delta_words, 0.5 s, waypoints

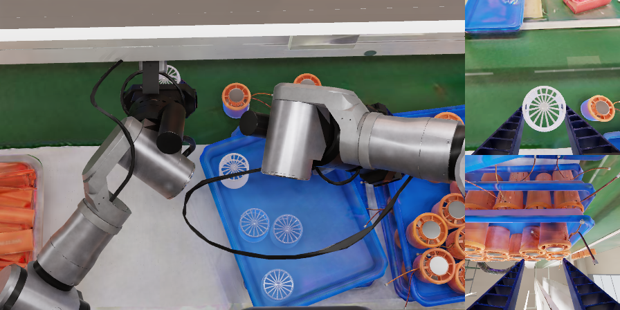R 285 910 272, 68 73 9, -14 0 99, 57. L -122 984 422, 0 67 74, 100 0 1, 53. Camera 1126, 0 96 28, 100 0 0

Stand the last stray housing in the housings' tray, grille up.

R right 31 up 47 near 27 tipnear 3 ccw 1 tipleft 23 open 1 L right 103 up 35 near 82 cw 2 close 14
